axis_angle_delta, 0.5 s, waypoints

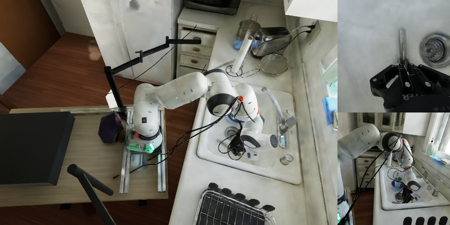R 531 -27 -174, -32 26 -91, 65 76 -1, 12. Camera 87 -469 981, 2 54 -84, 100 -4 0

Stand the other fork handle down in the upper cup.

position: -0.3 0.1 4.6; rotation: 0.96 -0.16 0.21 0.5; gripper: 0.0
